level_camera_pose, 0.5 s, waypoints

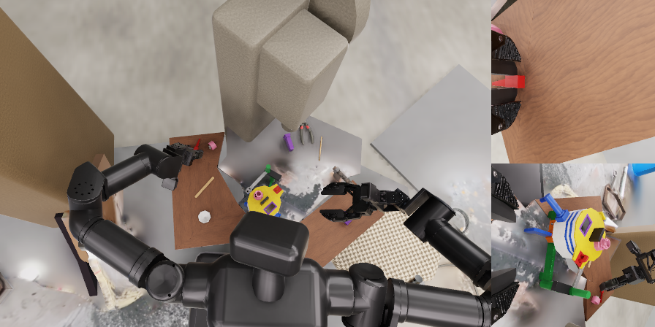R 272 1121 245, -81 57 11, 14 0 99, 55. L -199 1284 495, 17 87 47, -93 -1 35, 14. Camera 1302, 1 95 32, 100 -1 0
R568780311419557511514500599055 L450821374517587547407499535014

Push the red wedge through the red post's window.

R548770311423562514479455587035 L455804361535586538412516545000
